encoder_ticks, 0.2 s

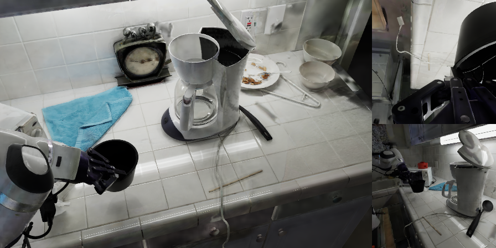R joints -35 -53 61 -157 -1 121 95, 342 -5 167, 10 -71 -70, 99 14 0, 3. Camera -209 3 908, 65 -21 -73, -31 -95 0
1655,1440,2747,257,2032,3424,3132,3

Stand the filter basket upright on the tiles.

1649,1453,2810,235,2062,3439,3194,0
